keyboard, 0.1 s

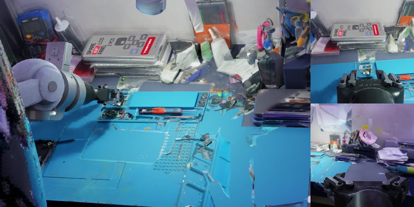R 153 738 516, 8 27 96, 100 -1 -8, 102. L -292 817 957, 22 72 65, 95 0 -32, 48. Camera 852, -16 66 73, 97 23 0

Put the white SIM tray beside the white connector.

L> d5 r5 s7 x1
